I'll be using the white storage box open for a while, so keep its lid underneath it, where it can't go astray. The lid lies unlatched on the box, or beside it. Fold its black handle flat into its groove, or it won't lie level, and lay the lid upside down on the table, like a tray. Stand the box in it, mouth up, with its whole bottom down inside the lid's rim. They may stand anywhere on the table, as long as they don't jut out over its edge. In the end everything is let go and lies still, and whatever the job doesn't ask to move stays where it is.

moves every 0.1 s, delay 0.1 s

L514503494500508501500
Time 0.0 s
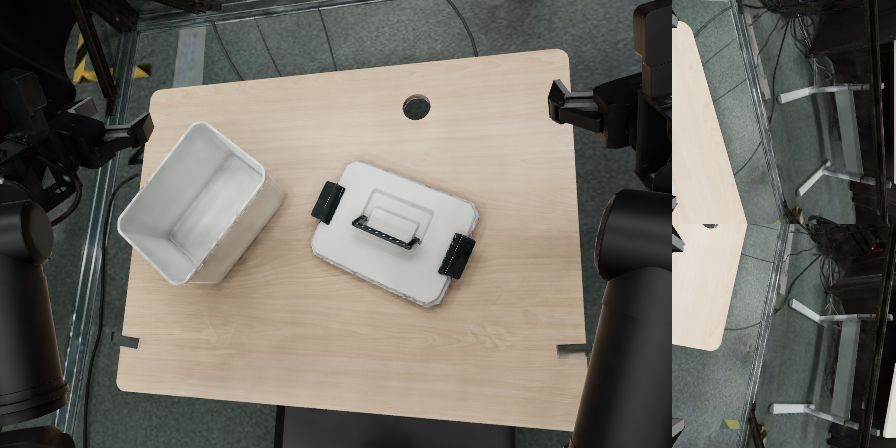C570 R541651326487560579598497518107e520616203 L375654336527560576594501466107e377617212

L528506489499515501500
L522507490499511501500
L522507490499512501494e475493495
L529508487499516502494e470491497
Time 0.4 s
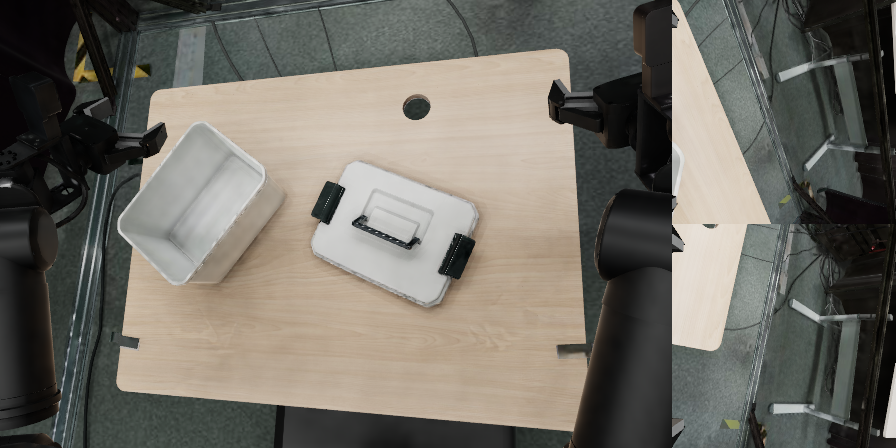C570 R541651326487560579598497518107e520616203 L383655333538560571588501452106e373616210

L519508489499512502495
L524508489498512501495
L529509487499516502500
L522506491499512501500
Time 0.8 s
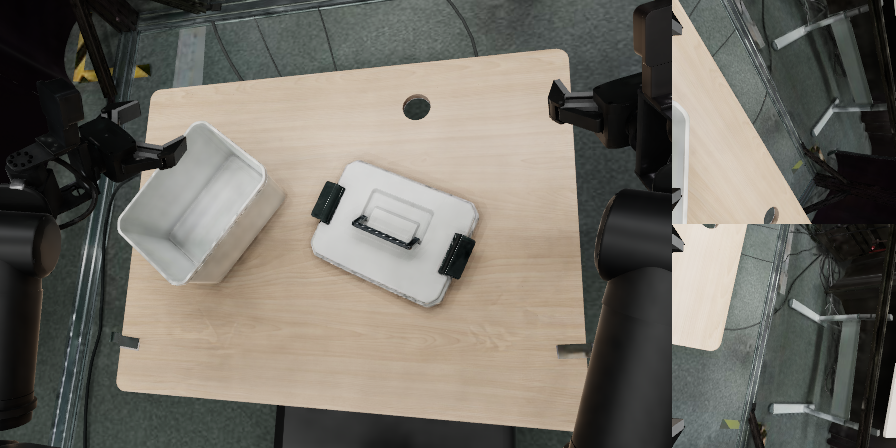C570 R541651326487560579598497518107e520616203 L393658328549561562577503436100e365614210

L521507491499511501500
L528506489499516502500
L521506491499512501500
L521505492500511501494
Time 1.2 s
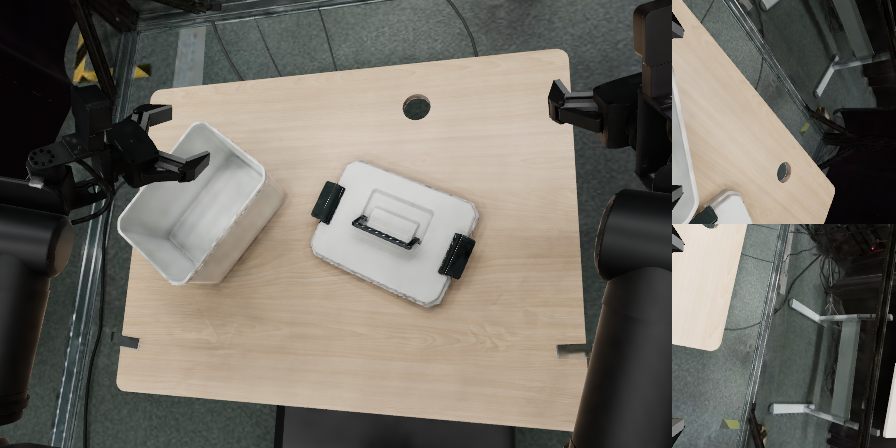C570 R541651326487560579598497518107e520616203 L402660324558563551564503424098e362613211

L529507488499516502493
L522505491499512502495
L521505492500512501495
L528507488500516501500
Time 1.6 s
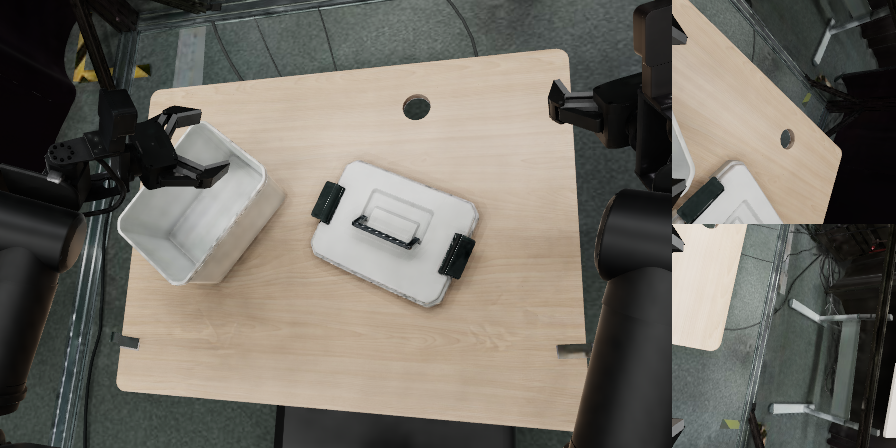C570 R541651326487560579598497518107e520616203 L411662320565564540551503414092e360612215

L520506492499511501500
L521505492499511502500
L528507488500516502500
L522504491500512501500
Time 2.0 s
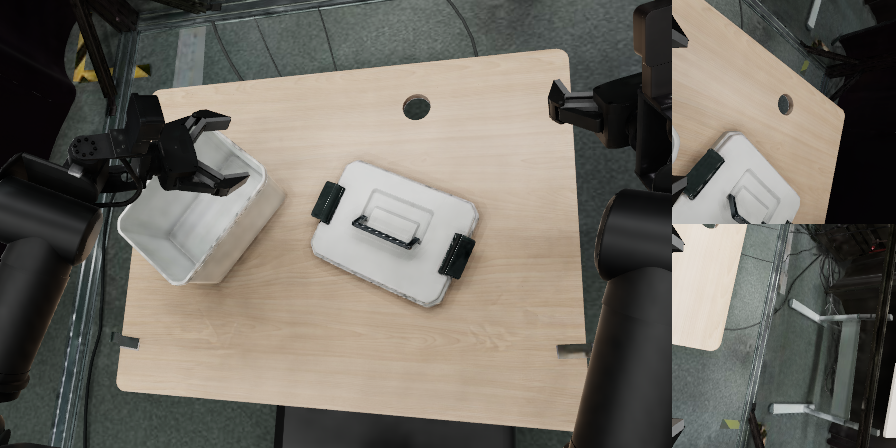C570 R541651326487560579598497518107e520616203 L422665315571566525531503405089e359612220

L520506492499511501494
L527507489499516502494
L521505492500512501495
L522504493500512501495
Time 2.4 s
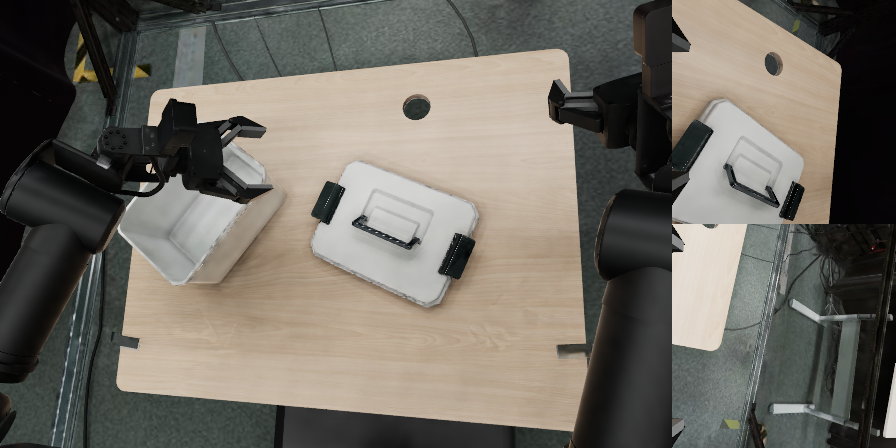C570 R541651326487560579598497518107e520616203 L431667311573567511512503401084e360612226

L528507488499516502500
L522504492500511501500
L522504492500511501500
L527507488499516502500
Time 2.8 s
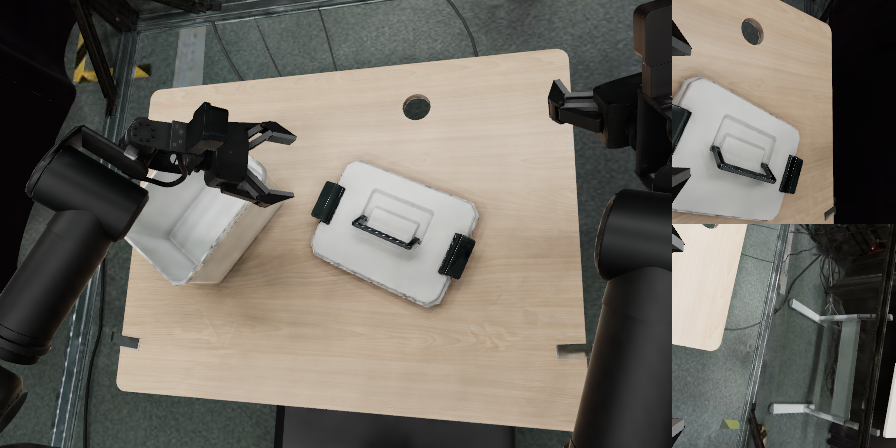C570 R541651326487560579598497518107e520616203 L440669307573568498495502400080e364612233

L523504492500512501500
L519504494500510501493
L520506492499512502493
L523504492500512501495
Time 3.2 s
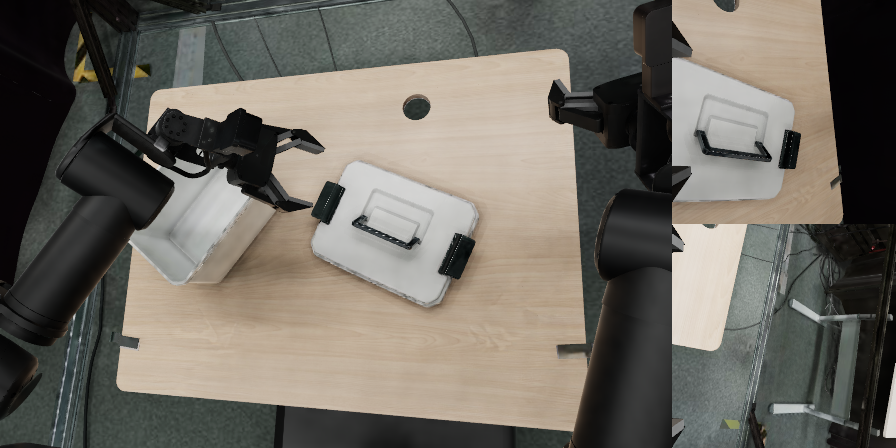C570 R541651326487560579598497518107e520616203 L449671302570570484477501403076e368612239

L512502496500507500500
L509503496500505501500
L510503496500506501500
L512502495500507500500
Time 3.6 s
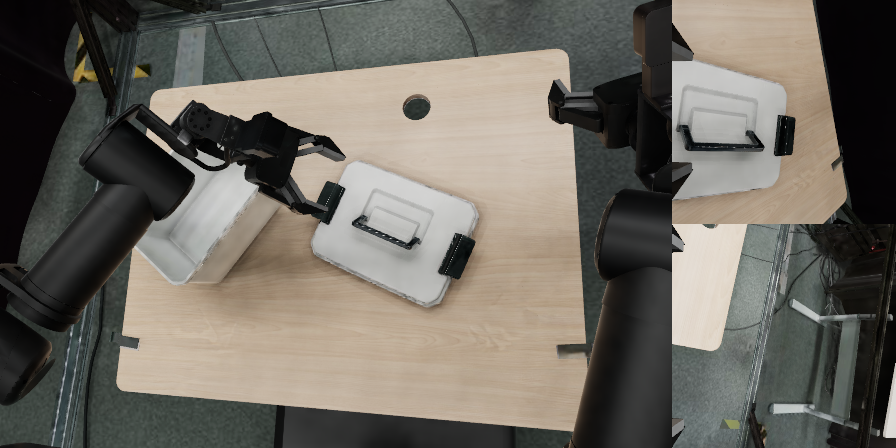C570 R541651326487560579598497518107e520616203 L454672300567570477467501406074e372612243

L509502497500505501500
L507502498500504501500
L507501498500504500500
L506502497499504501500
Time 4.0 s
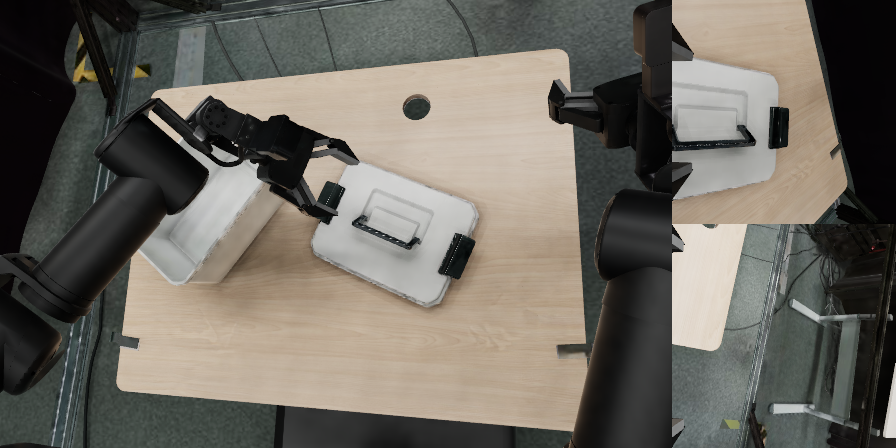C570 R541651326487560579598497518107e520616203 L458673299565570472460501408074e375611246

L507502497499504501500
L505501498e500496508
L502501500e497497506
hold
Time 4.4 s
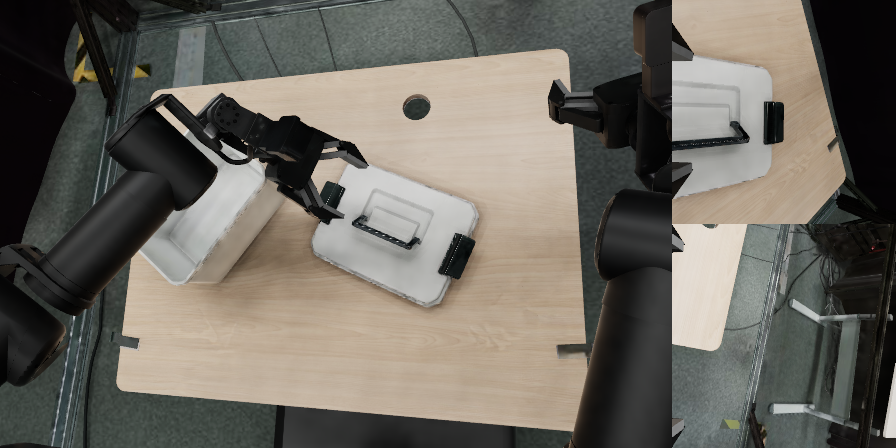C570 R541651326487560579598497518107e520616203 L460673298564570469456500410074e377611248

hold
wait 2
L506510491500500500492
L512521482500500500492
L514526475500500500494
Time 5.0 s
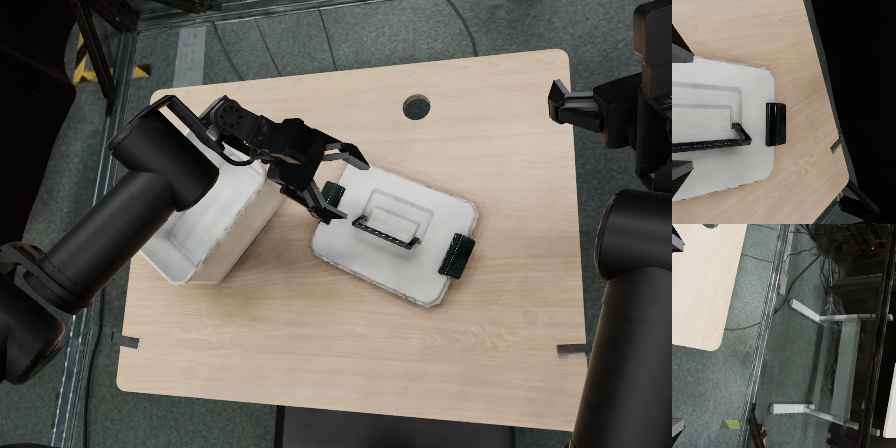C570 R541651326487560579598497518107e520616203 L461676296564571470457500410070e377611248

Re516496495 L515528480
Re519494494 L517530484
R500501498 L513524489
R497501500 L508516494e508498508
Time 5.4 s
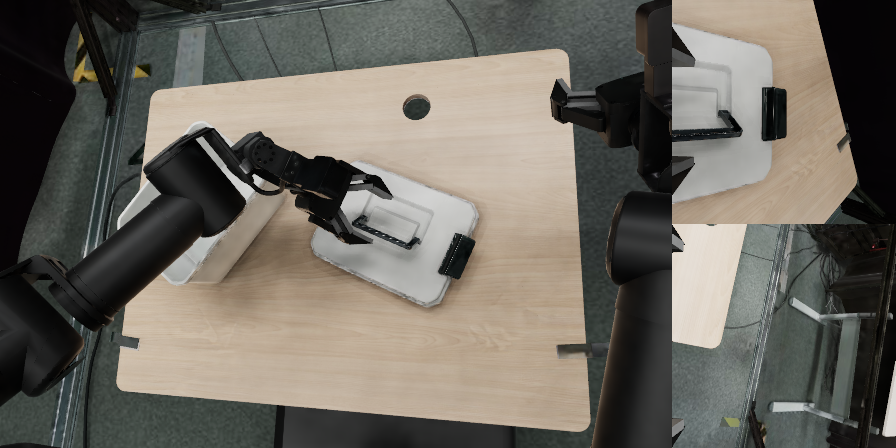C570 R542651326488560579598497518107e524615202 L467686290564571470457501410066e382613246

L506513497e506496510
Re513496497 L503508498500501501460
Re513496497 L501503499500501501460
L501500500500500500460
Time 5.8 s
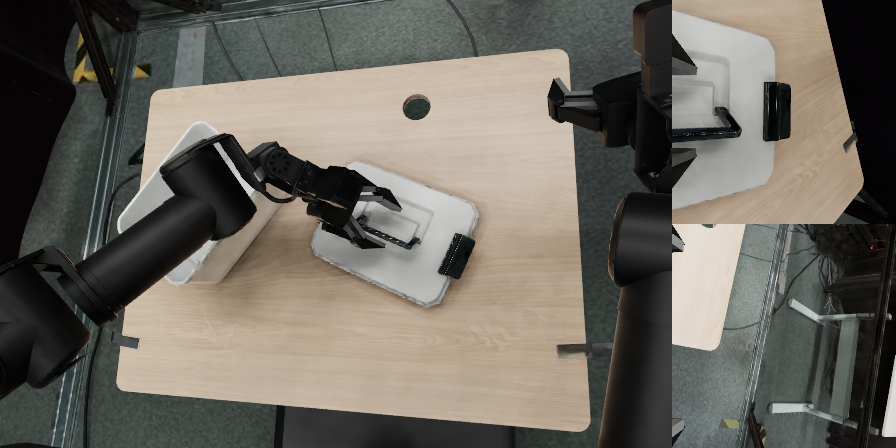C570 R541651326487559579598497518107e525614202 L470691288564571470457500410045e385612248

L500500500500500500464
L500500500500500500475
L500500500500500500491
L500500500500500500491
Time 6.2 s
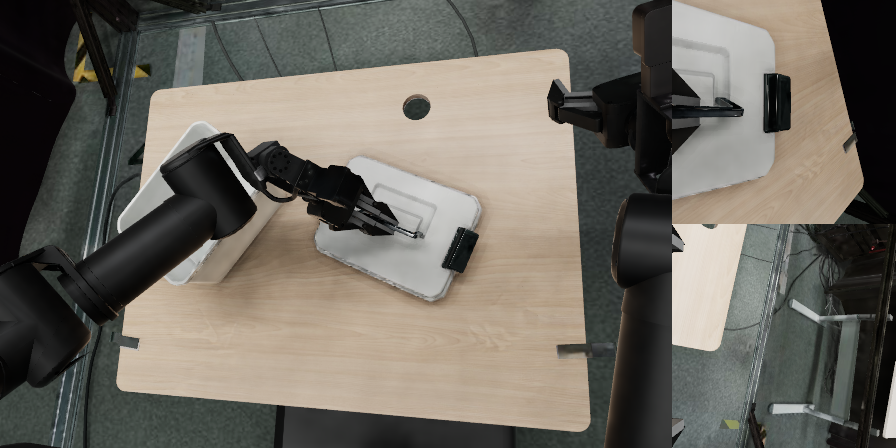C570 R541651326487560579598497518107e526614201 L470691288564571470457500410009e385612249

L500500500500500500491
L500485500
L500470500
L501473500
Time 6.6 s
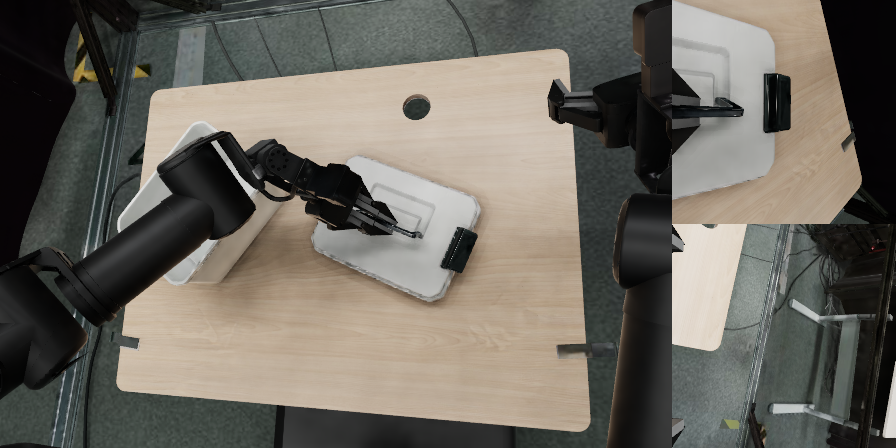C570 R541651326487560579598497518107e527614201 L470690288563571469457499410009e384612248

Re509497498 L501474500498499498491
Re511496497 L499470500496498499491
L500471504492494497491
L500477504488491495491
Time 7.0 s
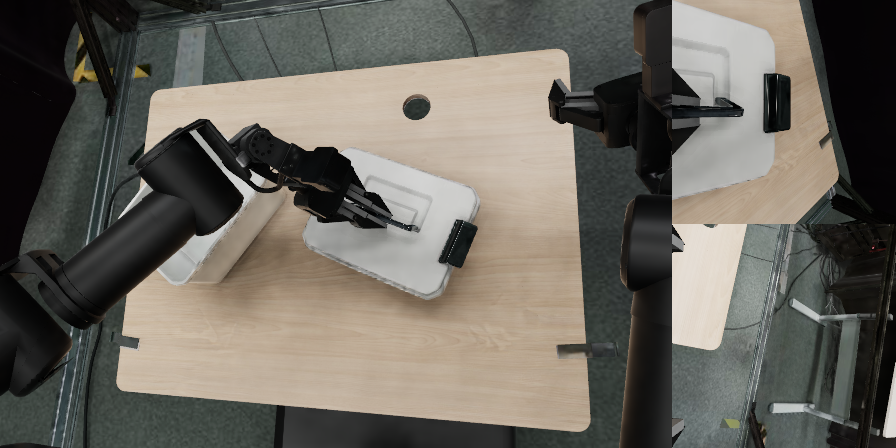C570 R541651326487560579598497518107e529613201 L470676288565569468459496409009e379612246

R491492492501502508494 L497483505486489495491
R483485484502504515494 L498483505485489495491e496499500
R480482480502506519489 L498483505485490495491e496499501
R480482479502506519492e487499479 L497484507485490496491
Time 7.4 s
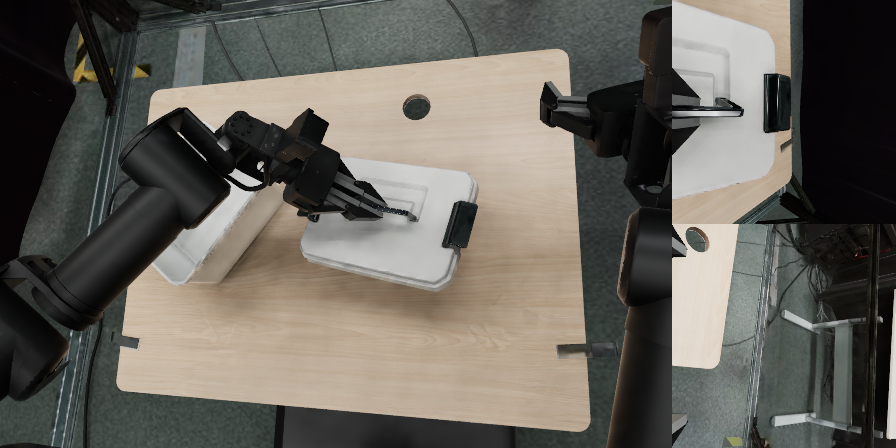C570 R536648322482556581598511515101e524614197 L469669289574557465473478406009e377612244

R480480479502505518489e491497478 L498483507485489495491
R482482478501505517493 L499483505485489495491
R480482480501506518489 L498483505485489495491
R480482480502506519493e480497480 L498482506485490495491
